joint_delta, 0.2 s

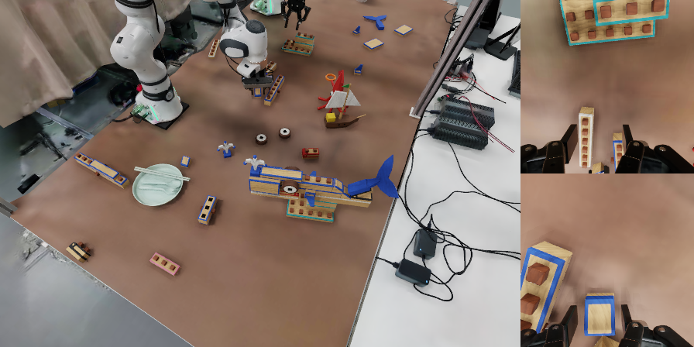R joints 15 14 26 -153 19 167 81, 302 -225 22, -9 17 -98, -85 -53 -2, 51. L joints -29 -2 -24 -141 -26 151 -124, 311 99 180, -1 -31 -95, 100 6 -3, 52. Camera 838 -1160 901, -28 50 -82, 88 48 -1

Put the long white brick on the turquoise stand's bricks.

R492483508492511490491501 L500500500500501500500501
